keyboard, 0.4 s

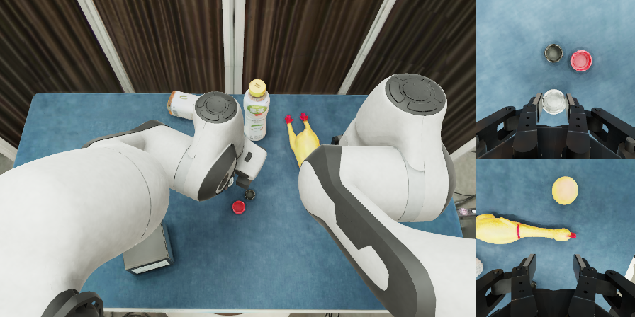R 205 677 228, -1 100 0, 23 0 -97, 47. L -28 816 286, 2 100 -2, -45 -1 -89, 29. Camera 873, 0 92 38, 100 0 0

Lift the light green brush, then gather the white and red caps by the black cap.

R> f1 x1 L> d7 f13 s3 x29
